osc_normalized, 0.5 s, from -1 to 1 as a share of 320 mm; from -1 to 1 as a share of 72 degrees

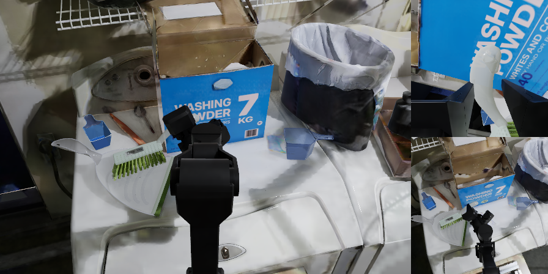R 430 -29 133, 99 15 -5, 0 -33 -94, 29. Camera -249 49 681, 74 -15 -65, -20 -98 0

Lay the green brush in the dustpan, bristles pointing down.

[0.000, 0.006, 0.001, 0.005, -0.017, -0.004, 1.00]
